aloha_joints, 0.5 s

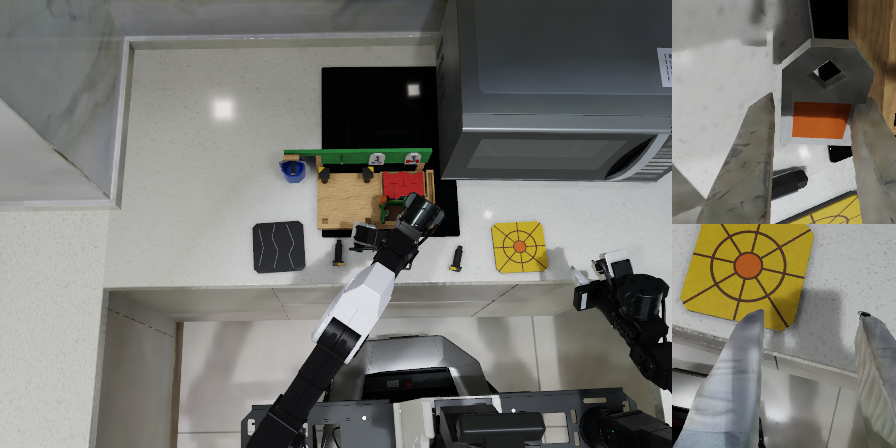R joints 10 81 -29 -12 1 -1, 302 -266 166, 76 16 -63, 20 -98 0, 40. L joints -36 135 -98 32 -2 -112, 401 61 53, 31 -18 -93, 91 -22 35, 31. Camera 59 219 1336, 28 -1 -96, -3 -100 0
[-0.622, 2.359, -1.719, 0.553, -0.027, -1.952, 0.31, 0.174, 1.419, -0.505, -0.215, 0.018, -0.015, 0.40]

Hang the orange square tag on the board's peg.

[-0.497, 2.151, -1.170, -0.198, 0.163, -1.034, 0.00, 0.174, 1.419, -0.505, -0.215, 0.018, -0.015, 0.40]
